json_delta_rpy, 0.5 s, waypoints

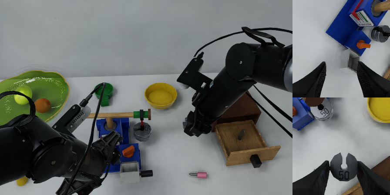R 356 -83 88, 18 29 -94, 85 -52 0, 44. L 245 112 92, 34 -22 -91, 61 -69 39, 49. Camera 8 25 540, 69 0 -72, -3 -100 -3

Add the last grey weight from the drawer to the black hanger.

{"right": {"position": {"x": 8.9, "y": 67.7, "z": -1.7}, "rotation": {"roll": 3.9, "pitch": -3.3, "yaw": 23.2}, "grip": 0.39}, "left": {"position": {"x": -0.3, "y": -0.2, "z": -0.2}, "rotation": {"roll": -0.1, "pitch": 0.1, "yaw": 0.1}, "grip": 0.50}}
